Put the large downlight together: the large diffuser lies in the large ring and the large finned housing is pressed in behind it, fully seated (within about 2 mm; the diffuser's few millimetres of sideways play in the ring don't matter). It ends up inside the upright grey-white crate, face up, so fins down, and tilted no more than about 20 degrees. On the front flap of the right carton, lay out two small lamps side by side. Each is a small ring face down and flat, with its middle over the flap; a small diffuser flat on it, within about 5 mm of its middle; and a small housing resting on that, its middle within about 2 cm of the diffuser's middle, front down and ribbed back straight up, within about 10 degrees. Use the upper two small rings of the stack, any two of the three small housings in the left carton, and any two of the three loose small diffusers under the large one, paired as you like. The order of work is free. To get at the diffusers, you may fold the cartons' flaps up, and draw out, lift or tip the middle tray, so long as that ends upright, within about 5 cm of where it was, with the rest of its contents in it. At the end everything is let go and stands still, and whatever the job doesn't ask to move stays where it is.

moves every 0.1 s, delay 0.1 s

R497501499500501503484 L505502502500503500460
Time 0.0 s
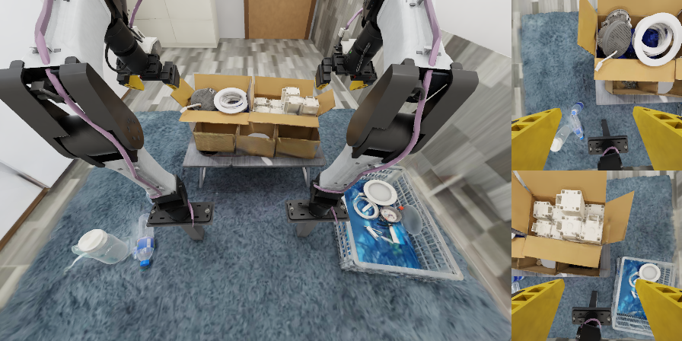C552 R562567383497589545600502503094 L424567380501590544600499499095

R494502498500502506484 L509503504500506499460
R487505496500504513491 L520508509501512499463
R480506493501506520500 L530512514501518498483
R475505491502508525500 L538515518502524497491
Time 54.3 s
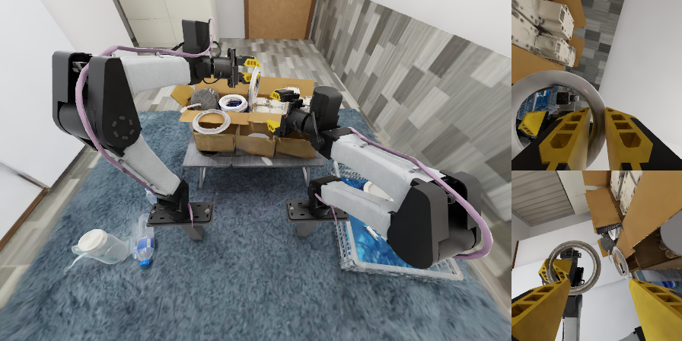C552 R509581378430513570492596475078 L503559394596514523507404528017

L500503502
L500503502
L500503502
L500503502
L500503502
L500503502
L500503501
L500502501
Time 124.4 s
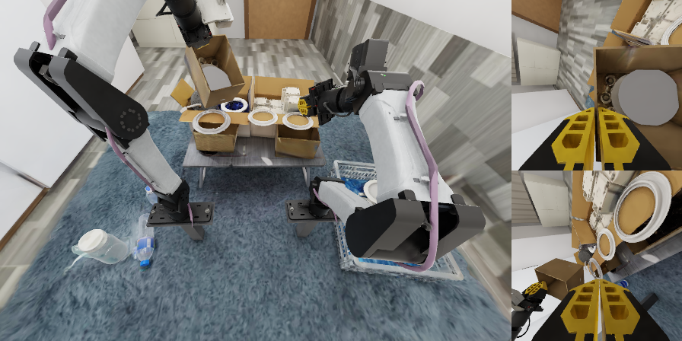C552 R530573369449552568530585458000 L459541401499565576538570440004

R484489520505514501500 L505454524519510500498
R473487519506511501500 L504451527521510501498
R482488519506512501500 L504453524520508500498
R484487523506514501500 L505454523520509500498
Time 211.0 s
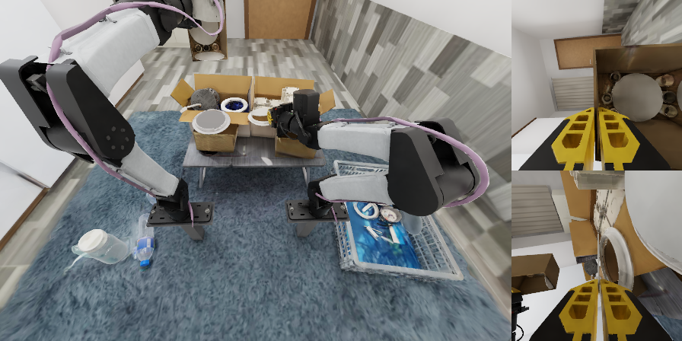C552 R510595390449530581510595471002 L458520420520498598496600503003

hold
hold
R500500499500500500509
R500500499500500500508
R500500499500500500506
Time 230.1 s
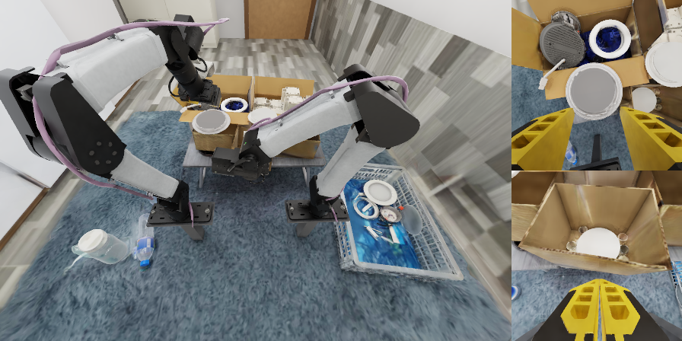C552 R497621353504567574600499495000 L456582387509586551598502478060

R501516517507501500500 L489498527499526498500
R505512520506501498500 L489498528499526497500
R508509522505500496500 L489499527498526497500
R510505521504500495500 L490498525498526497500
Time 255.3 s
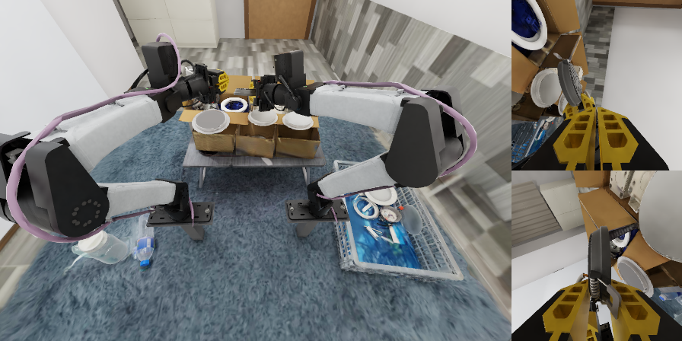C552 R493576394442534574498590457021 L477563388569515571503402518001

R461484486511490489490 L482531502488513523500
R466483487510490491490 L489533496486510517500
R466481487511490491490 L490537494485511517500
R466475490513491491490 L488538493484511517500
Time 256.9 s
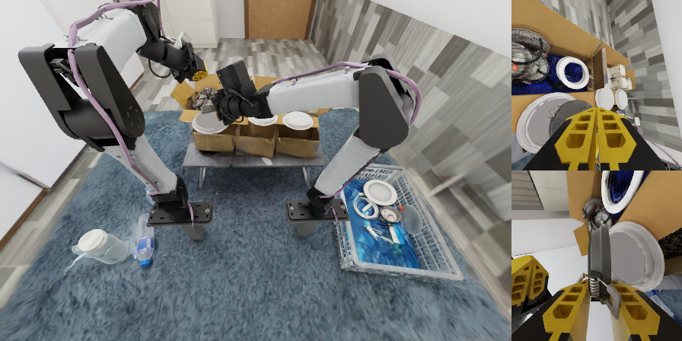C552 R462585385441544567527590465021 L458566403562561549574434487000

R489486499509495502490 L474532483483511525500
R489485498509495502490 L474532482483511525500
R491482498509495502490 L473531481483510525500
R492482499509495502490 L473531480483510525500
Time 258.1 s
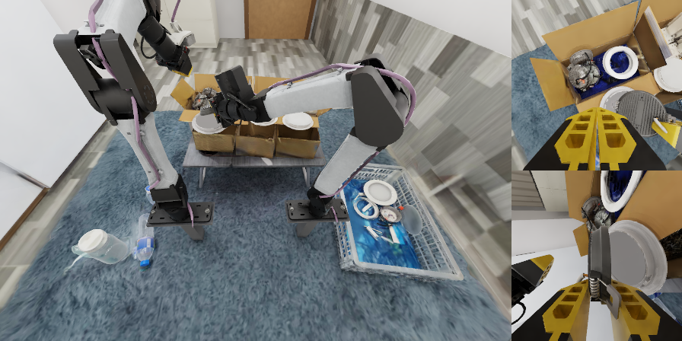C552 R461587385441543568526590466021 L439570411525587542589496455000

R492482498508495501490 L487524477482502511500
R493483499507495501490 L487524477482502510500
R494484499507495501490 L489524476482501508500
R495485499507496501490 L491524476482500507500
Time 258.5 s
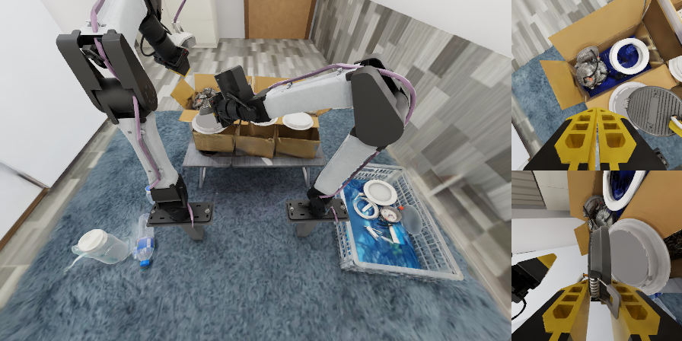C552 R460586385440542568527591468021 L436571412518589542587506451000

R495485499506496501490 L493523475481498505500
R495486499506496501490 L495523475481497503500
R495486499506496501490 L496522475481497501500
R495486499506496501490 L497523474481496501500
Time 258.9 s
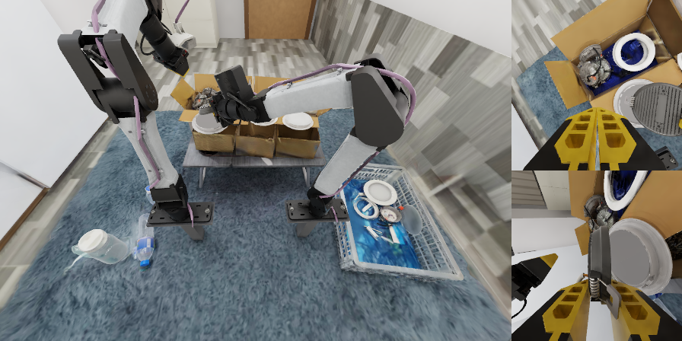C552 R460586385440541568526591468021 L435571413514589542585511449000

R495486499506496501490 L497522474481496500500
R495486499506496501490 L497523474481496500500
R495487499506496501490 L497522474481496500500
R496488499505496501490 L497523474481496500500
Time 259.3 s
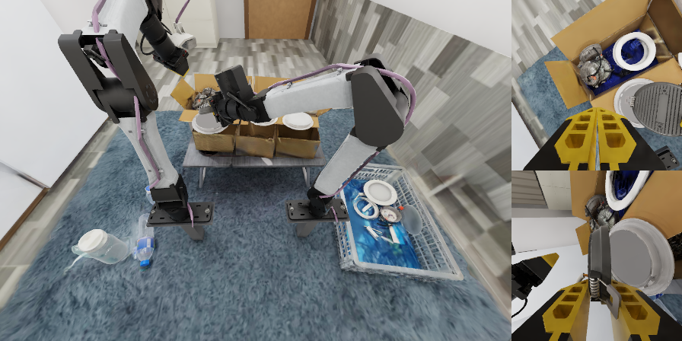C552 R460585385439540569526592469021 L435571413514590542585511448000

R496489498504496501490 L497523474481495500500
R497490498504497500490 L497523474481495500500
R497490498503497501490 L497523474481495500500
R497490498503497501490 L498523474481495500500
R497490498503497501490 L498523473481495499500
R497490498503497501490 L498523474481495499500
R497490498503497501490 L498523474481495499500
R497490498503497501490 L498523474481496499500
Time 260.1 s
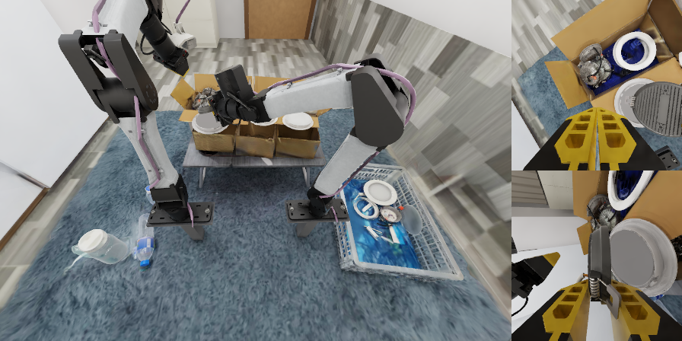C552 R460585386439540569527592471021 L435571413514590542585512448000

R497490498503497501490 L498523474481496499500
R497491498502498502490 L498523474481495499500
R497491498502498502490 L498523474481495499500
R498491499502498502490 L498523474481495499500
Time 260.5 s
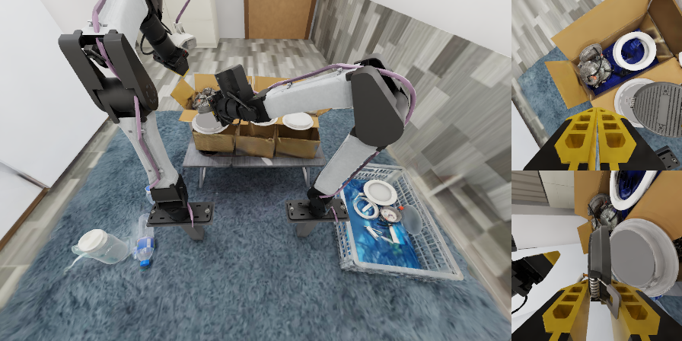C552 R460585385439539569528592472021 L435571413514590542585512448000

R498492499 L498523474481495499500
R498492498 L498523474481495499500
R498493498 L498521474482496499500
R498493499 L498515475485497500500
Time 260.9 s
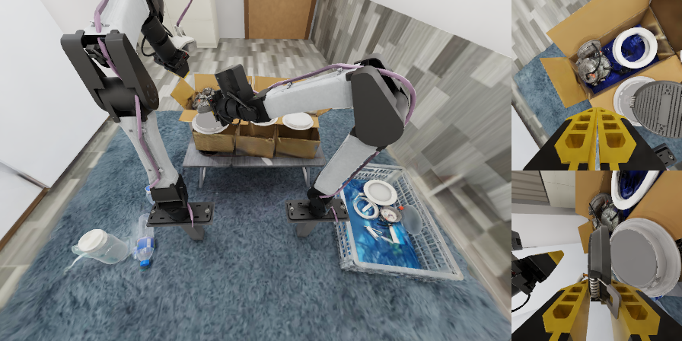C552 R459584385438539568528592473021 L434574412513591538585509448000

R499493499 L499509478488498500500
R499493498 L500506480490498500500
R499493498 L500506481491498499500
R499493498 L500506481491498499500
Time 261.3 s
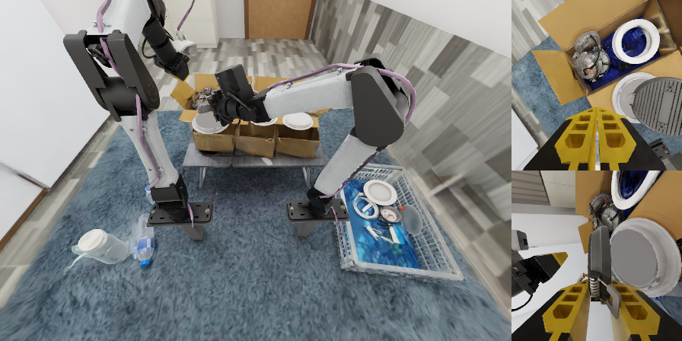C552 R459584385438539568528592473021 L434575411512593535586508449000

R499493499 L501506481491499499500
R498497499500496503490 L501506481491499499500
R497500500500492503490 L501506481491499499500
R497507501499487504490 L500506481491499499500
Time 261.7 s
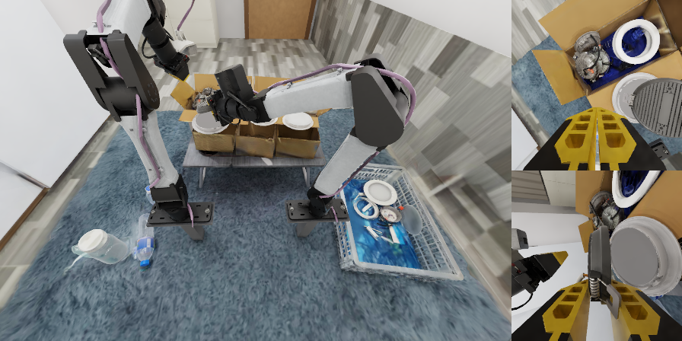C552 R459584385436538567527592474021 L434575411512593535586508449000

R498514502498483505490 L501506481491499499500
R498517502499485504490 L501506483492499499500
R494516500499486504490 L501505485493499499500
R492514498500489503490 L500505485493499499500
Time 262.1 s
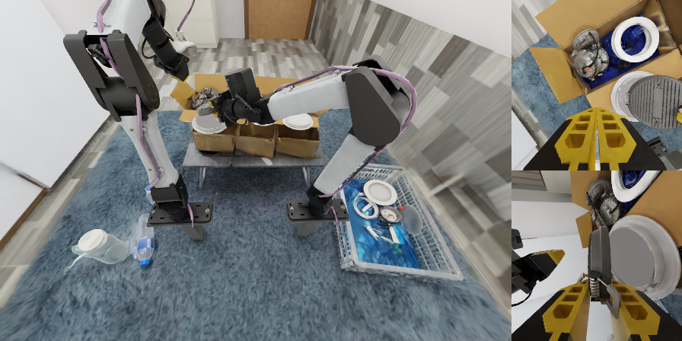C552 R460588386428537559527593475021 L434575410512593533586507449000

R492513498500493502490 L500505485493499499500
R496509500500496501490 L501505485493499499500
R496507504 L501505485493499499500
R495506506 L501505485493499499500
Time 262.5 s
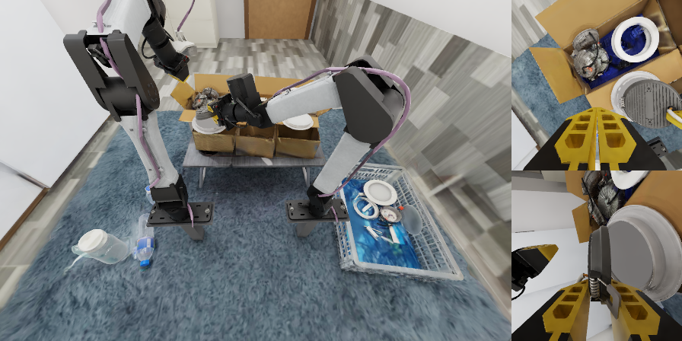C552 R458590385424535554527593477021 L434575410512593533586507450000

R497507507 L501505485493499499500
R496505508 L501505485493499499500
R495500509 L501505485493499499500
R494498509 L501505485493499499500
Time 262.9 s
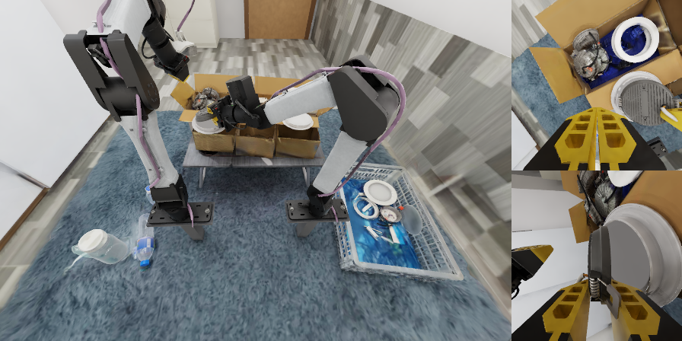C552 R457593386424536553528593476021 L434575410512593533586506450000

R494497510 L501505485493500500500
R496497508 L501504487494500500500
R497497507 L500503490496500500500
R498497506 L499502492497500500500
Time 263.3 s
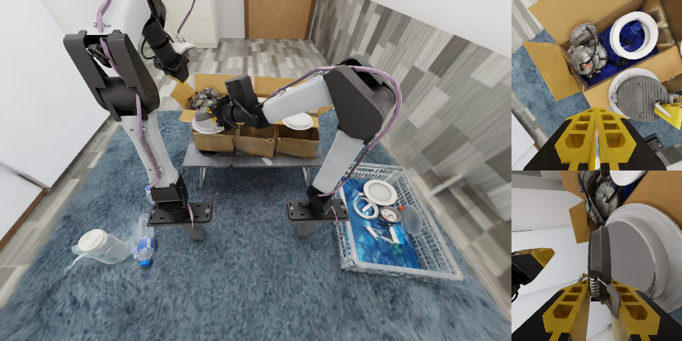C552 R456593387423536553528593477021 L434576408513594530586505450000

R498497506 L500502493497500500500
R498497506 L500502493497500500500
R498497506 L500502493
R498497506 L500502493
R498498505 L500502494
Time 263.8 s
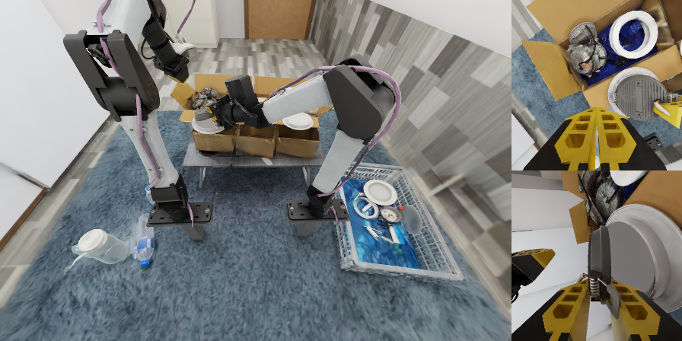C552 R456592387423536553528593477021 L434576408513595530586504450000

R498498503 L500502494
R499499501 L500502494
L500502494
L500502494
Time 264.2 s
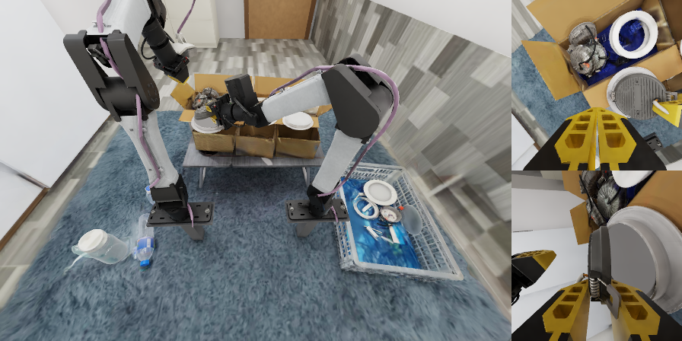C552 R456592388423536553527593477021 L434576407513595530586504450000

L500502494
L500502494
L500502494
L500502494
L500501496
L500501497
L500501498
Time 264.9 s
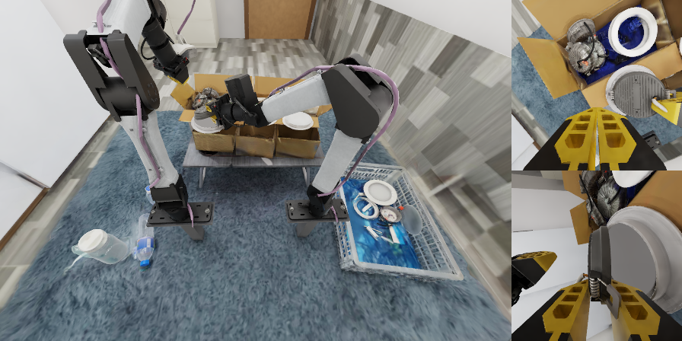C552 R455592388423536553527593477021 L434576406513595528586503450000

L500500498
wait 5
R500499500500500501514
R500499501500500501514
R500500500500500500512
R501503500
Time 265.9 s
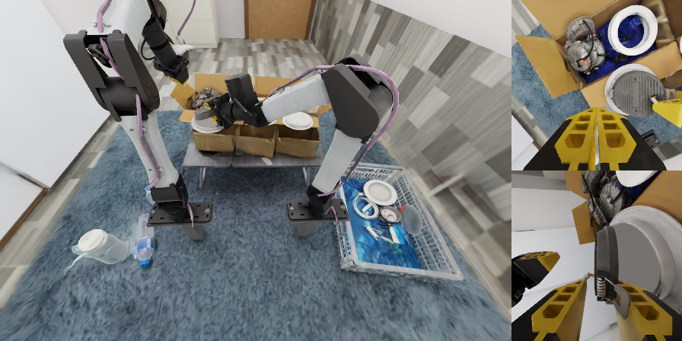C552 R455591389422534553526594478033 L434577406513595528586503450000

R501505499
R501505499
R501506499
R501506499
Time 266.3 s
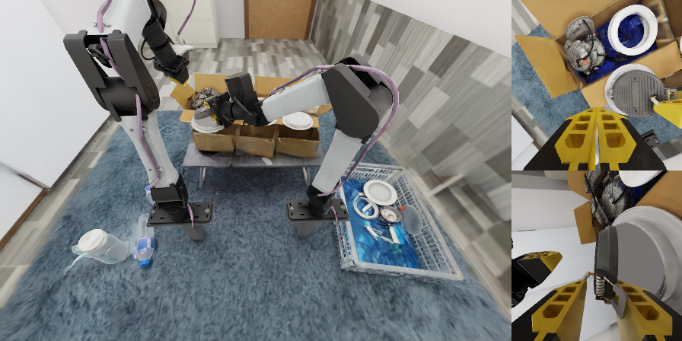C552 R455590389422533553525594478033 L434577406513595527586503450000

R503506497
R504506496
R506506493
R508505491
R512504486
R516502482
R520499477
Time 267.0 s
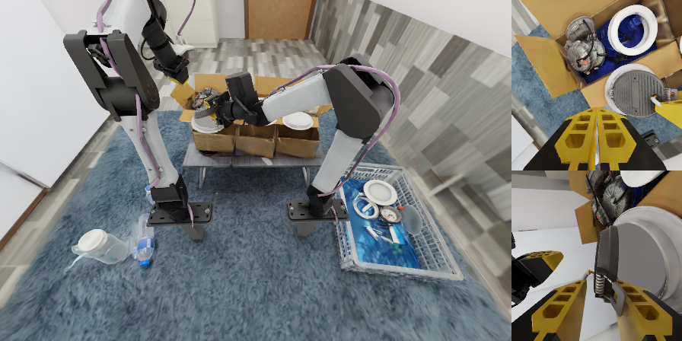C552 R456589388422532554525595479033 L434577406513595528586503450000

R522497475497500497500
R525495473496500496500
R527496472496500495500
R521507477496500492539
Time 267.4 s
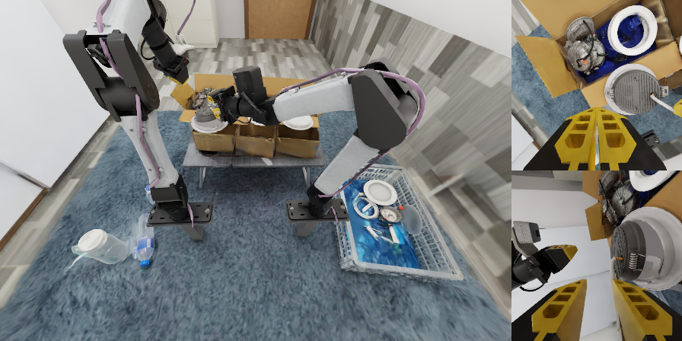C552 R461580384421527555521596482033 L434576406513595528586503450000

R514522482497500488539
R508533486501499481521
R506535487505498476500
R506531488509497473500
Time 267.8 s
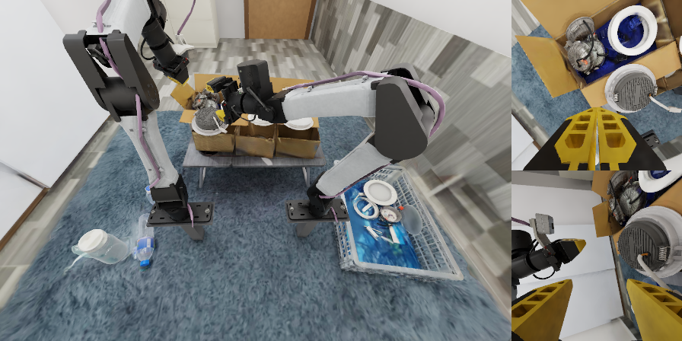C552 R463577380421527554524596488072 L434576406513595528586503450000

R506525490513497473500
R505520491515497473500
R506520492516497472500
R506521492516497471500
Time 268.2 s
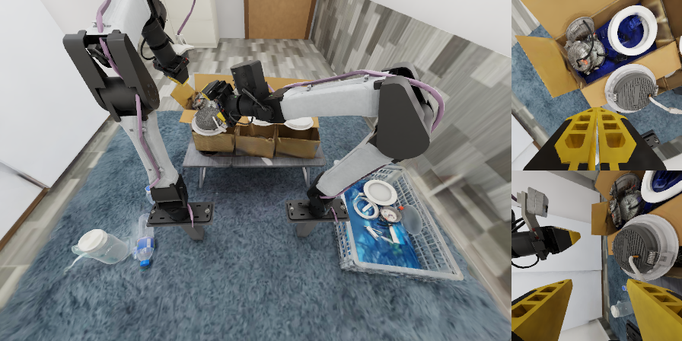C552 R462578377424533556542591504072 L434576406513595528586503450000

R507522493516497471500
R507523493516497471500
R507524493516497470500
R507523493516497470500
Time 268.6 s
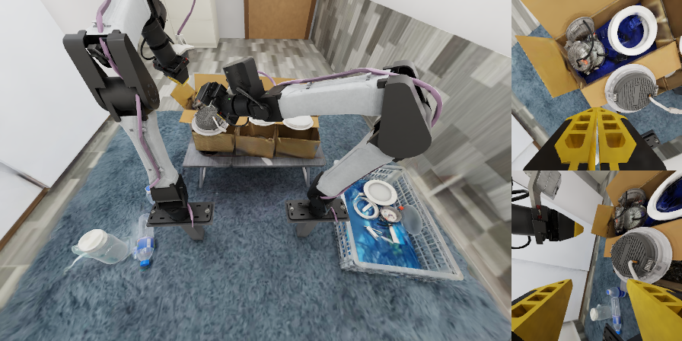C552 R461578376428536559558578523072 L434576406513595528586503450000

R507522493516498470500
R508521494516498471500
R508521494517498470500
R509520494517498470500
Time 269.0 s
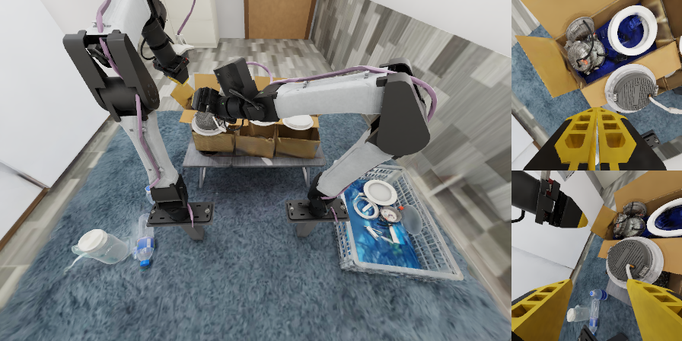C552 R460579374433539563571559539072 L434576406513595528586503450000

R509520494517497470500
R509519494517497471500
R509518495518498471500
R509518495518498471500
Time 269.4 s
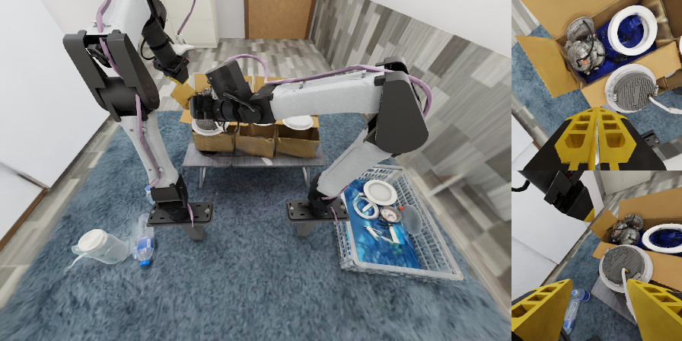C552 R459579373438540567578535552072 L434576406513595528586503450000

R508518495518498471500
R509519496518498471500
R510521497518498471500
R510522498518498472500
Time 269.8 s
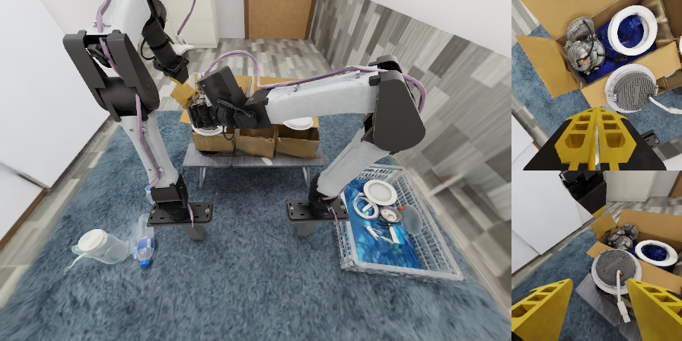C552 R458581371443540572580507560072 L434576406513595528586503450000

R511525499518498472500
R512529499518498472500
R513534498518498471500
R512534498518497471500
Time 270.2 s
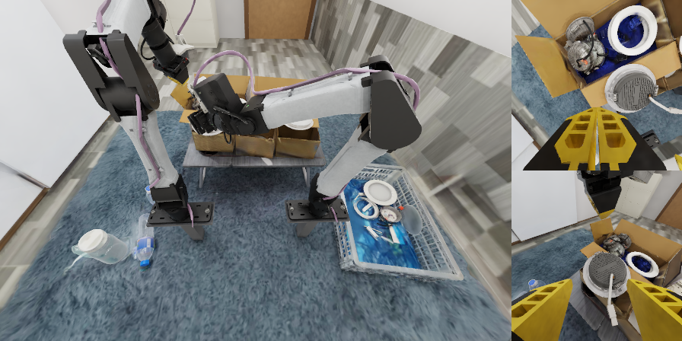C552 R459582372447536577576480562072 L434576406513595528586503450000

R511531497518497472500
R511529498519497472500
R511528497519497473500
R511528497519498473500
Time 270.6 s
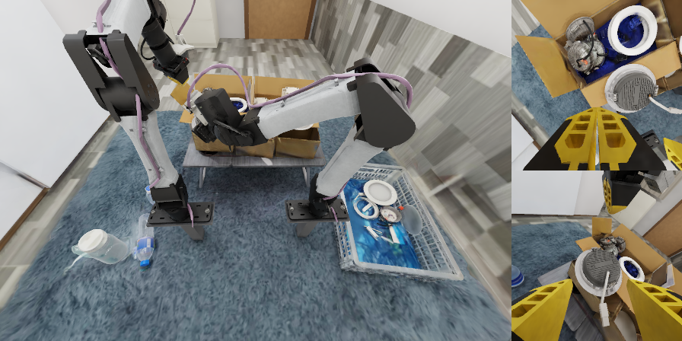C552 R459587372451533581565452559072 L434576406513595528586503450000

R511527497518498473500
R510526497518498473500
R511526497518497473500
R511527497519497473500
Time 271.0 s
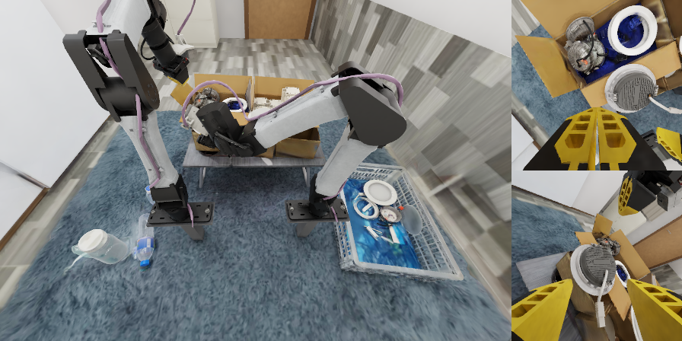C552 R459591372453527584550430550072 L434576406513595528586503450000

R511527497519497473500
R510526496519497474500
R509523496518497474500
R509522496518497475500 L505502496499497500500
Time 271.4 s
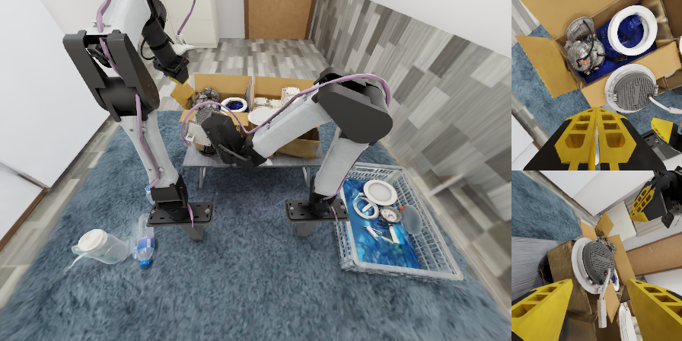C552 R460596372454521587530412537072 L434576406513595528586503450000

R509522496518497475500 L511504493499494500500
R510523495517497475500 L523507486498489500500
R509522495517497476500 L531506483498485501500
R509518495513498480500 L528503486499484501500
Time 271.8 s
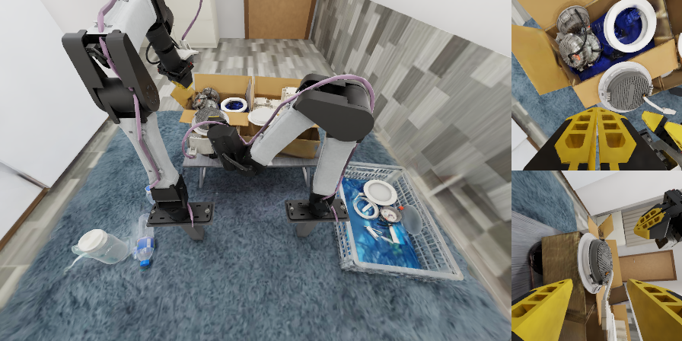C552 R460600372454514588510403521072 L439579402511596524589501454000

R507519498511498483500 L523507489497483502500
R506519500509498484500 L517513491495484502500
R506521501507499486500 L512515493495486502500
R503522504504499488500 L508516495494490502500
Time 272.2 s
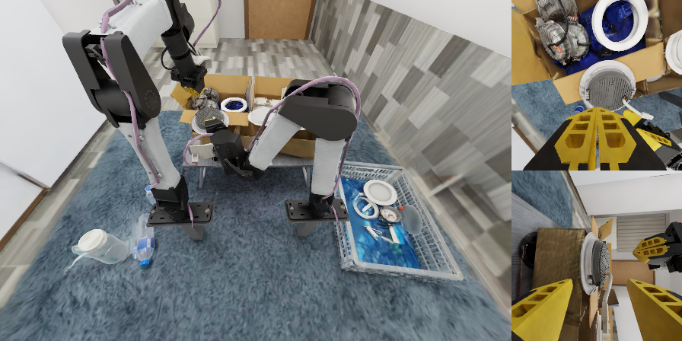C552 R459601372453508588497400508072 L448582396507598520594501465000

R502520508502499491500 L505515498494493502500
R501518510500500492500 L503515499493495502500
R499514509499499494500 L502517499492497502500
R497511507498499495500 L502519499491498502500
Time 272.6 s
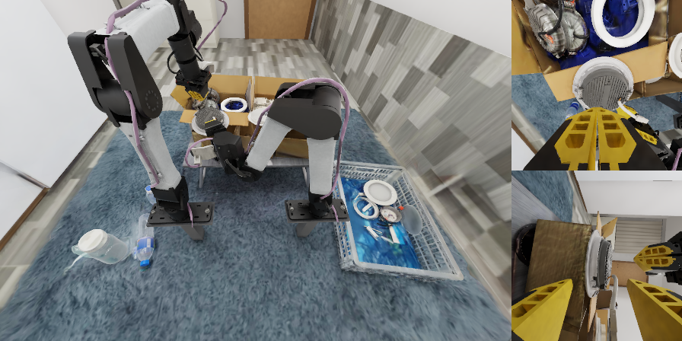C552 R459603375454507589492400504072 L450585395505598517596500471000

R497513506498499495500 L502519498491499502500
R499516503497499495500 L501515498493500502500
R500518502497499494500 L501514498493500502500
R500517503497499494500 L501514498493500502500
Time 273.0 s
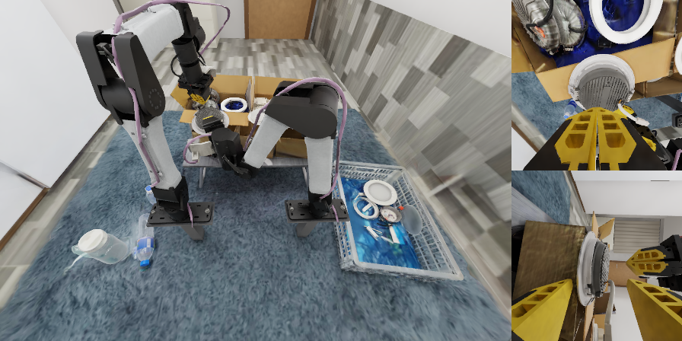C552 R457602378454506588493400503072 L451588395504599512596499472000

R500516504497500494500 L501515498493500502500
R500516503497500494500 L501515498493500502500
R502518501496499494500 L500512498494500502500
R503520499496499493500 L500511499495500502500
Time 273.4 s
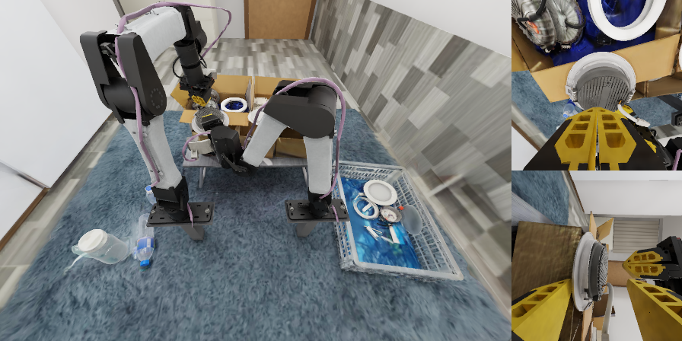C552 R456601379454505588494400502072 L451590394504600509596499472000

R504521499496500493500 L500510499496500502500
R504520498496500493500 L500509499496500502500
R504521498496500493500 L500509499496500502500
R504521498496500493500 L500508500496500502500
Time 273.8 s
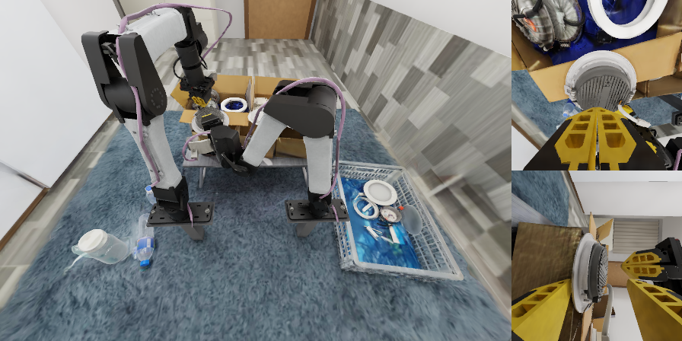C552 R456601379453505588494400502072 L451590394503600508596499472000

R504520499496500493500 L500508500496500501500
R504521498496500493500 L500508500496500501500
R504521498496500493500 L500508500496500501500
R504520499496500493500 L500508500496500501500
R504520498496500493500 L500507500496500501500
R504521499496500493500 L500506500497500501500
R504521499496500493500 L500502500
